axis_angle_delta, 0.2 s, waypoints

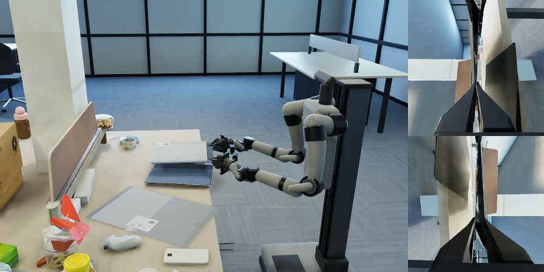R 547 -244 74, 92 39 -1, 1 0 100, 18. L 556 -79 73, 75 -66 0, -1 -1 -100, 3. Base. Camera 697 1658 834, -6 -94 -34, -100 6 0

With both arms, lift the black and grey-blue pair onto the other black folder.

right position: 0.0 0.0 0.0; rotation: 0.95 -0.04 0.29 0.1; gripper: 0.0
left gripper: 0.0
base: 0.0 1.0 0.0
